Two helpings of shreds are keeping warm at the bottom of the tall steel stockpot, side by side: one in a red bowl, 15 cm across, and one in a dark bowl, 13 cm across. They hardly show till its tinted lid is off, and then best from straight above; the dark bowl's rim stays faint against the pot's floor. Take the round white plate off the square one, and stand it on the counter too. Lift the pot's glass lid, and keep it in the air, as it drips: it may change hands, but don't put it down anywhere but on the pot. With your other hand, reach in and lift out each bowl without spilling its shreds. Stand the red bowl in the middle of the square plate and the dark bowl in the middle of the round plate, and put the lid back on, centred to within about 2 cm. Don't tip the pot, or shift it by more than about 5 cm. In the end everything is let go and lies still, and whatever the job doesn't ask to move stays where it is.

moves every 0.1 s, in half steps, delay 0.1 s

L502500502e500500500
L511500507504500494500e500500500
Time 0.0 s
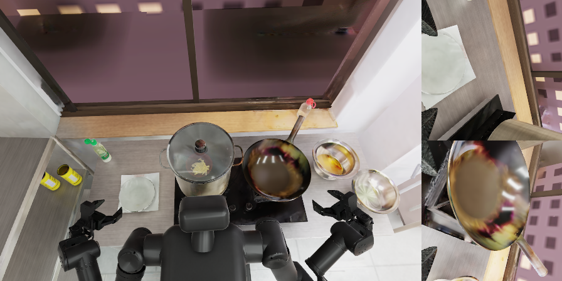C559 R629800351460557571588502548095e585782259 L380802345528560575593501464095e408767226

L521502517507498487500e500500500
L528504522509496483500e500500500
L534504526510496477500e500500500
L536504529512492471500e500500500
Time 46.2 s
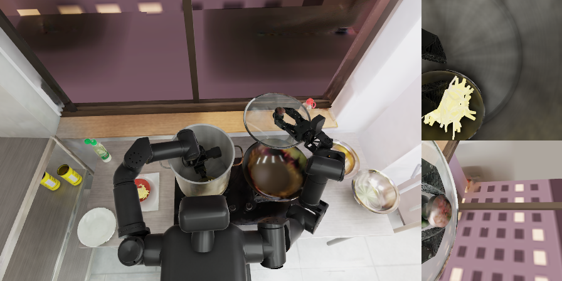C559 R575725423444512582583500557046e594769316 L491823383520598493527488404027e424715352

L500510502
L498510500
L498510502e492518501
L498510502e492520501
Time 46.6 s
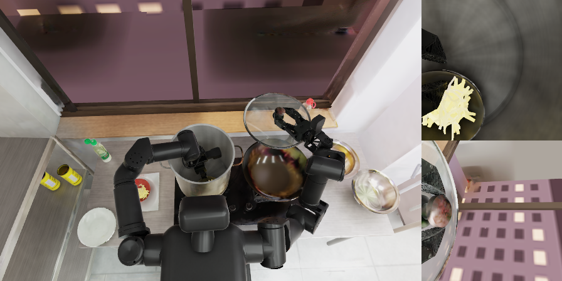C559 R575725423444512582583500557046e594769316 L491824383520598493527488404027e424716352

L502510498
L500508500
L498508502
L498504502502500500483
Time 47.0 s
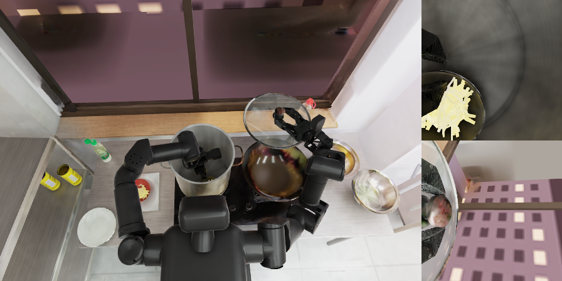C559 R575725423444512582583500557046e594769316 L491826383520598493527488404027e424719352

L500502500502500500483
L500500500500500500487
L500500500500500498495
hold
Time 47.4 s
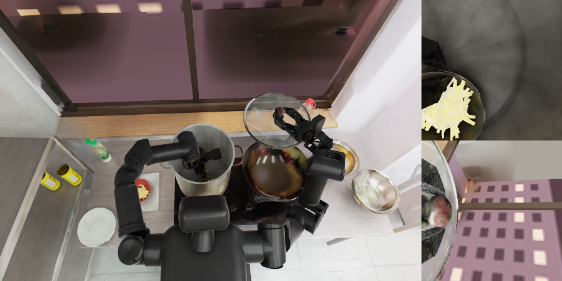C559 R575725423444512582583500557046e594769316 L491827383520598493527488404012e424719352

hold
hold
hold
L500500500500500500488
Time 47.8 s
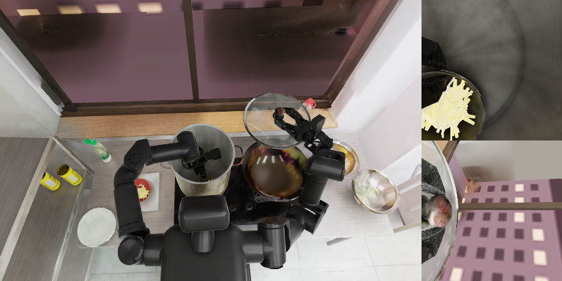C559 R575725423444512582583500557046e594769316 L491827383520598493527488404012e423719352

L500500500500500500488
L498498500500500502492
L498498500500500502493
L498498500500500500493
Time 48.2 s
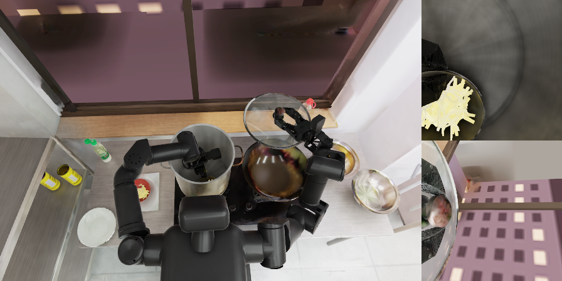C559 R575725423444512582583500557046e594769316 L491826383520598493527488404008e423719352

hold
hold
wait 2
L498486502
L498474502
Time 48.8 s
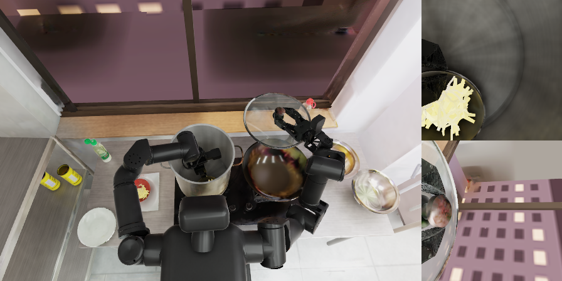C559 R575725423444512582583500557046e594769316 L491826383520598493527488404007e423718352

L495446508
L495422512500498500495
L492394523500496500495
L486382525498496498495
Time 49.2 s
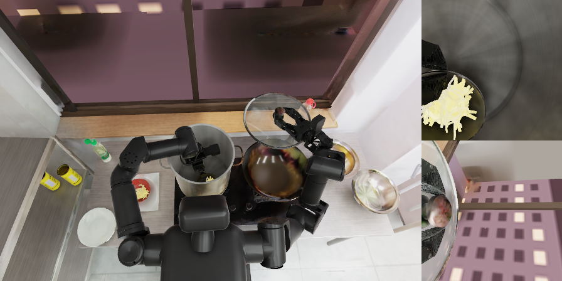C559 R575725423444512582583500557046e594769316 L489817384519598493527488405006e422713352

L482376527500496498495
L480378530500494498495
L480378528498492496495
L478378530498490496495
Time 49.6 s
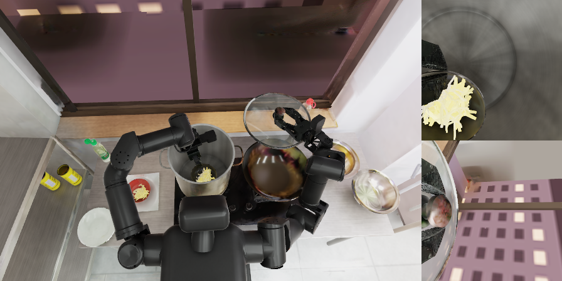C559 R575725423444512582583500557046e594769316 L484791388520597490531484406006e420698348

L472380530498486498495
L466382531498484500495
L456388531500480500495
L448392532500478502495
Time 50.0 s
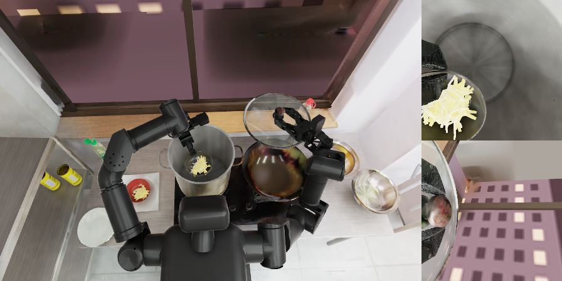C559 R575725423444512582583500557046e594769316 L477768393522597488540480410006e420687343

L434400531500474502495
L428406533502472504495
L420412534502470506495e518450469
L416418532503468508495e526452470
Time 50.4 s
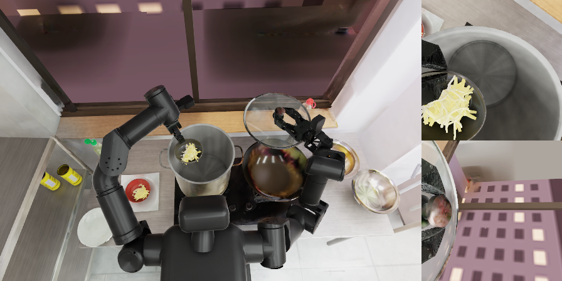C559 R575725423444512582583500557046e594769316 L463749398521597491556480420006e421678338

L410422535505466512495
L406426535505466512495
L422440528505472508495
L433452523505476508495
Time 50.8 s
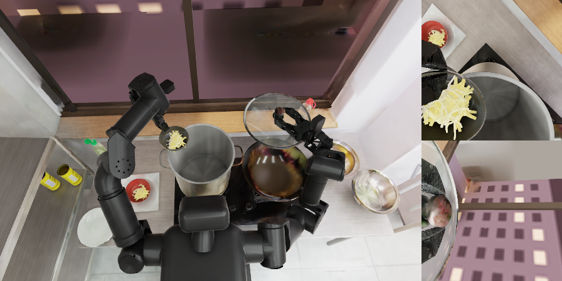C559 R575725423444512582583500557046e594769316 L446735405516599497574486434006e425672335

L467474510502488504495
L492492505
L504498500
L504498500
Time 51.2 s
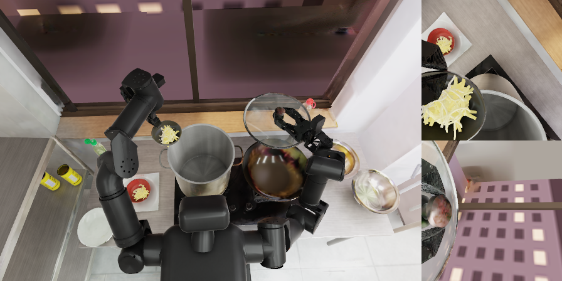C559 R575725423444512582583500557046e594769316 L439730407513599500579489440006e426671334

L504498500
L504498500
L504498500
L504498500
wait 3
L492502503e498502500
L470510506500496498495e484504501
L437524513502490496495e462510501
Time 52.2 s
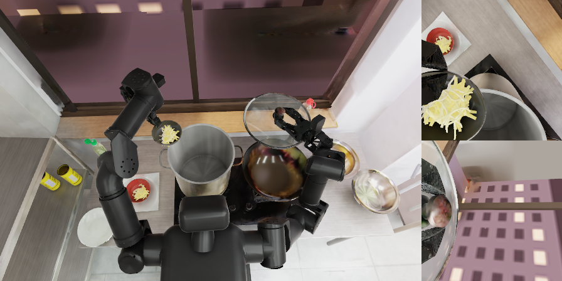C559 R575725423444512582583500557046e594769316 L439731407514599500579489440006e425671334

L403540517504486494495e440518498
L377556515503484492495e423524496
L356574510503480492495e411532492
L340594502503476490495e401542485
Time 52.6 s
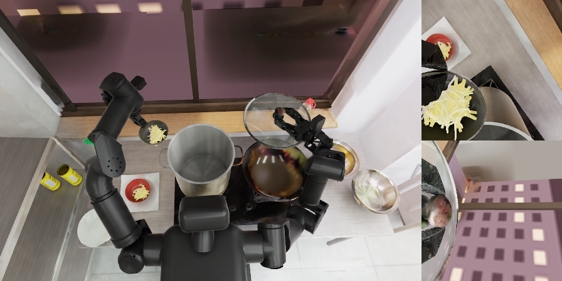C559 R575725423444512582583500557046e594769316 L422737410518598504583487446006e416674334

L329614490505472488495e392552476
L320632475505466488495e389562466
L316648457505462488495e391570456
L319664437505458490495e394578444
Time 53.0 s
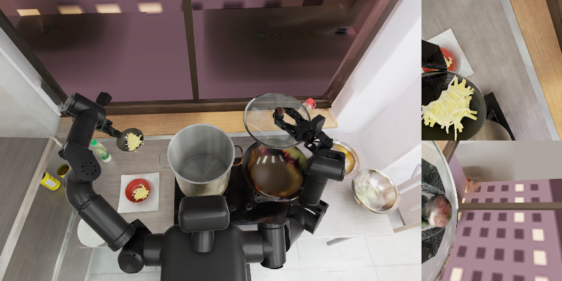C559 R575725423444512582583500557046e594769316 L384761409525596515592482465006e392685327

L325676414505452490495e399586431
L340686393503450490495e408590420
L352692372499446492495e422594415
L369694353498444494495e435594408
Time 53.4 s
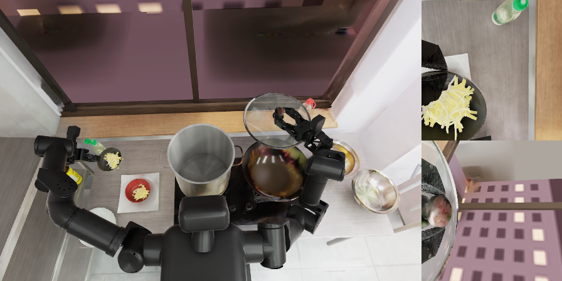C559 R575725423444512582583500557046e594769316 L349796393523593529597477496006e373702313

L390690338496444496495e449590403
L413682324492444497495e463586402
L434670314490446497495e477580403
L455654315488450499495e487572409
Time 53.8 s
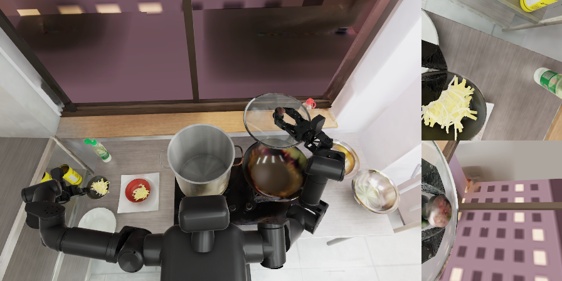C559 R575725423444512582582500557046e594769316 L326833361511593534590476536006e363720294

L475636323486456499495e496562418
L489610344488460499495e501548434
L498592360484470499495e506540443
L511566401490476497495e507532457
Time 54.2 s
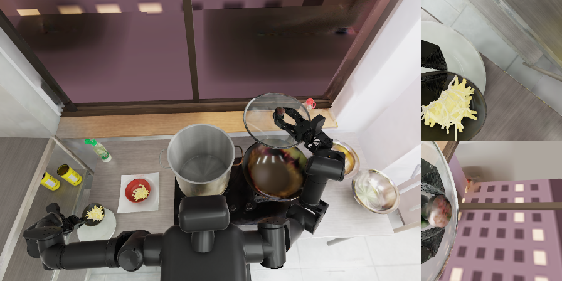C559 R575725423444512582583500557046e594769316 L320856331501596529576480561006e362731279

L505532456496486500495e504516478
L503512482e501504490
L503504492
L504502496
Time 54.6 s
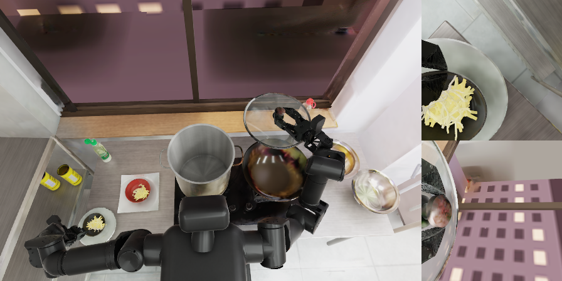C559 R575725423444512582583500557046e594769316 L321865318499597524569483571006e363735274

L504502496
L502502498
hold
hold
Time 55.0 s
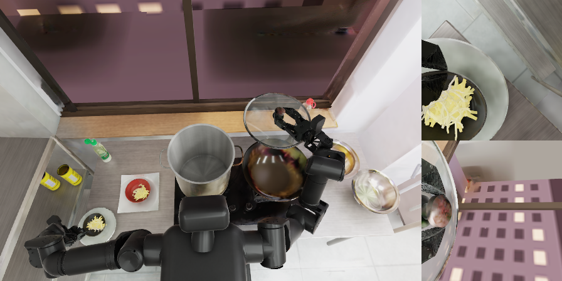C559 R575725423444512582583500557046e594769316 L321865318499597524569483571006e363735273

hold
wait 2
L502506498
L502510496
L502510498
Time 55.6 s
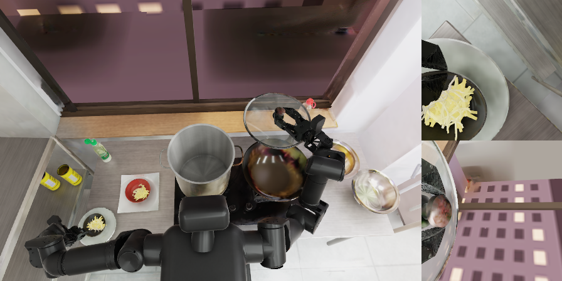C559 R575725423444512582583500557046e594769316 L321866318499597524569483571006e363736273

L500508502
L500506502
L500504502
L500506500
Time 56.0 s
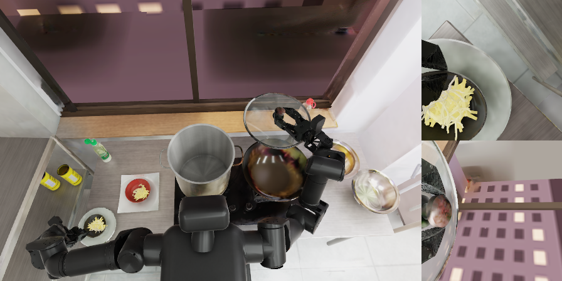C559 R575725423444512582583500557046e594769316 L321867317499597524569483571006e363738273

L500508500
L500508500
L500508502
L500508502
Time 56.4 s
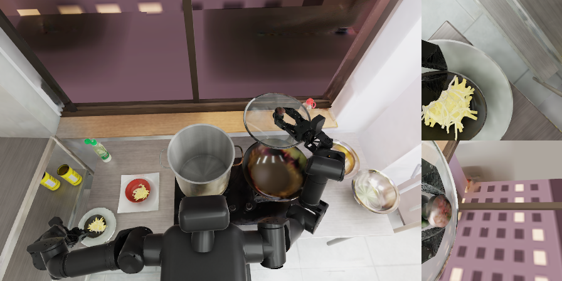C559 R575725423444512582583500557046e594769316 L321869316499597524569484571006e364740272

L502508502
L500506502
L502504502
hold
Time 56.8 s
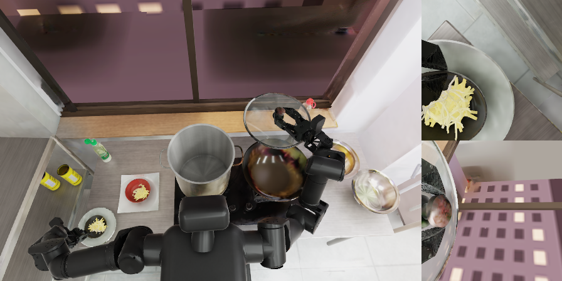C559 R575725423444512582583500557046e594769316 L321870316499597524569483571006e364742272

hold
hold
L500500502502500500523
L500502502502500500523
L502484498500500500519
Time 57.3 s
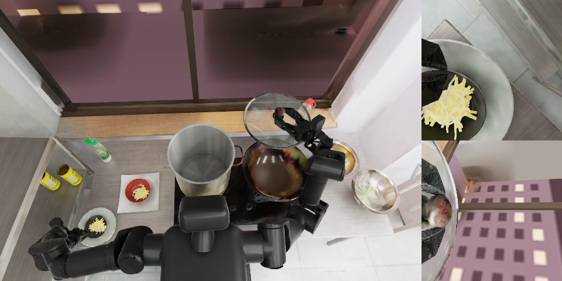C559 R575725423444512582583500557046e594769316 L321871317499597525569483571014e364741272

L500464494500500500508
L488444501498504500508
L484438503494504500506
L472436530496502500513
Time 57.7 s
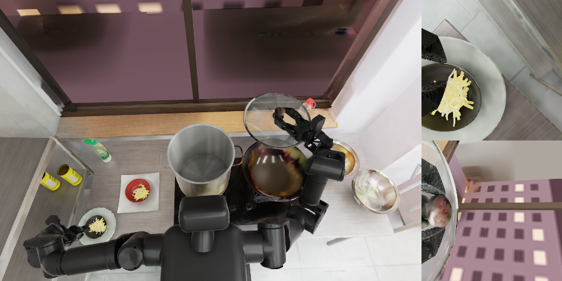C559 R575725423444512582583500557046e594769316 L321862318500597525569482570029e362733274

L462436559502498500511
L459438569502500502516
L459440565500500502511
L466452555500500502512
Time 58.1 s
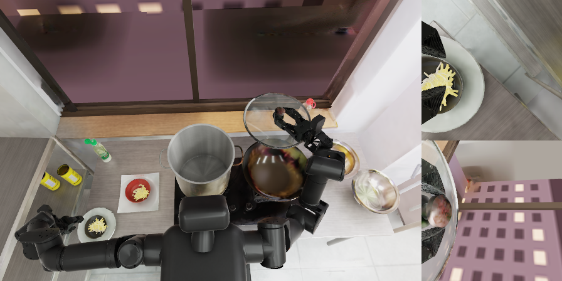C559 R575725423444512582583500557046e594769316 L315851327500597524569483570042e362730278

L471462538498502502508
L485484509498500500505
L492496499
L497502492
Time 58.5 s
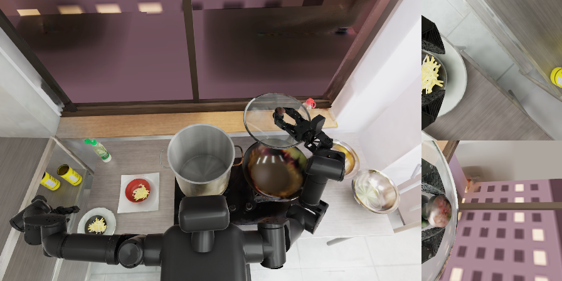C559 R575725423444512582583500557046e594769316 L310843337500597525569482570054e362727289

L498502496
hold
hold
hold
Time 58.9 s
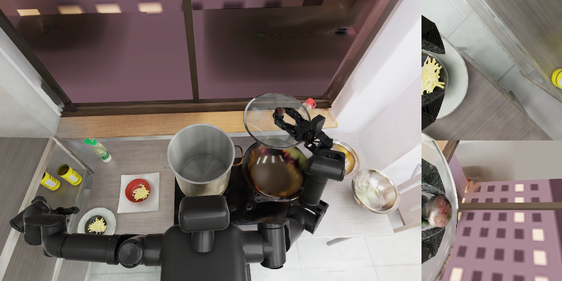C559 R575725423444512582583500557046e594769316 L310843336500597524569482571054e362727289

hold
R474502498500494500490e496502502
R401508493500480500490e485506509
R306512478500462500490e469512520
R233514447500446500490e456516527
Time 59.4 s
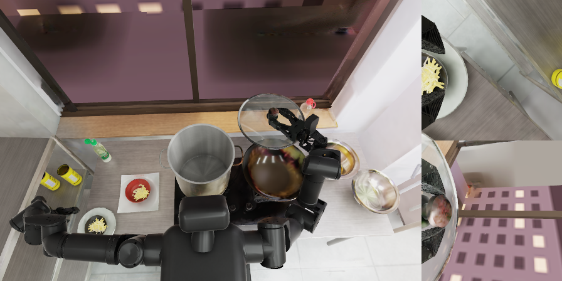C559 R562726423437512577577500563046e592770317 L310843336500597524569483570054e362727289

R205514409500438500490e446518530
R210512375500436500490e444518530
R247510354500440500490e446514526
R310506363502452500490e455512519
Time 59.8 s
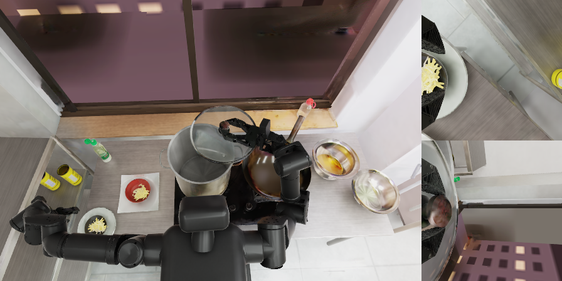C559 R511728406413512548549501587046e584773322 L310843336500597524569483570054e362727289

R387502408502470500490e471508512
R455500463500488500490e486504505
R492498499
hold
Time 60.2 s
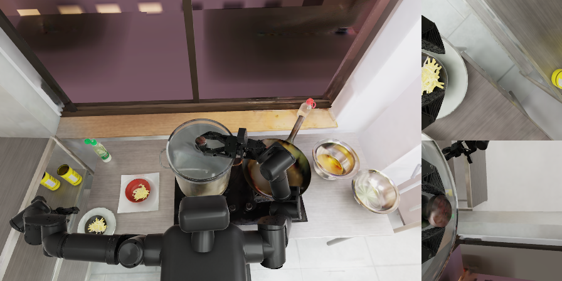C559 R485729386404513526526500596046e578774324 L310843336500597524569483570054e362727289

hold
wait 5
R500506500
R500512500
R500516498
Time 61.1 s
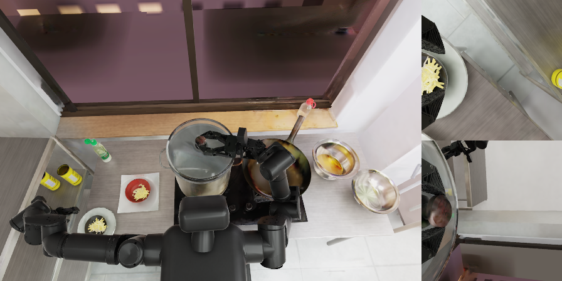C559 R485730387404513527527500596046e578774324 L310843336500597524569483570054e362727289

R500516496
R500514496
R500510496
R500510496
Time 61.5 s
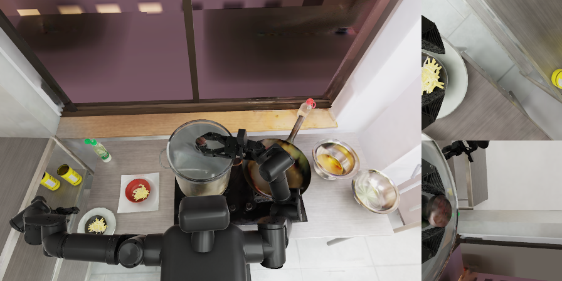C559 R485732387405513527527500596046e579775322 L310843336500597524569483570054e362727289

R500510496
R500510496
R500510496
R500510496
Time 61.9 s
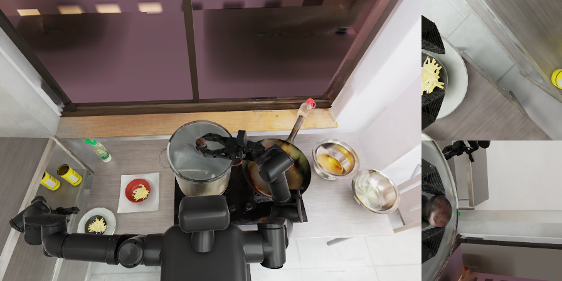C559 R485734387405513527527500596046e579776321 L310843336500597524569483570054e362727289

R500510496
R498510496
R498512496
R500514498
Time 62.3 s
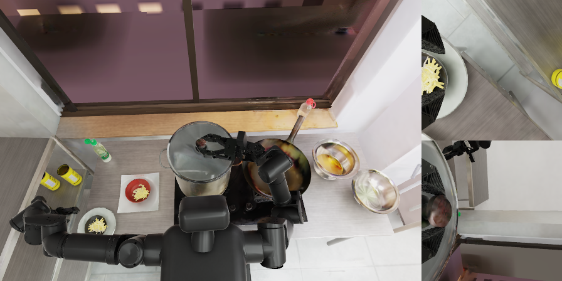C559 R484736387404512527527500596046e580777319 L310843336500597524569483570054e362727289

R502510500
R502506500
R502506500
R502506500
